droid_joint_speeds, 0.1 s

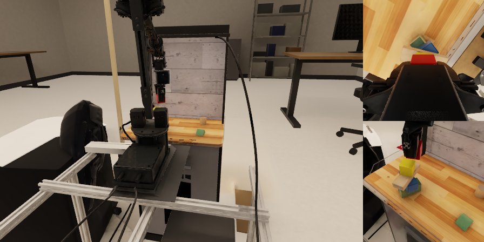R joints 7 -5 32 2 65 68, 242 37 145, -1 0 -100, -89 -46 1, 30. Camera -522 -177 341, 92 16 -35, 17 -99 -1

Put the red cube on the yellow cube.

[0.13, 0.01, 0.06, -0.08, -0.04, 0.22, 0.65]
